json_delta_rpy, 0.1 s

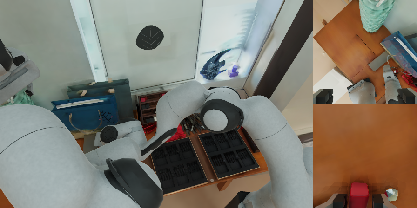R 240 359 25, 34 10 -94, 1 99 10, 28. L 102 562 507, 0 0 -100, 91 -41 0, 78. Camera -259 118 965, 65 5 -76, 8 -100 0

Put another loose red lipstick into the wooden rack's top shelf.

{"right": {"grip": 0.24}}
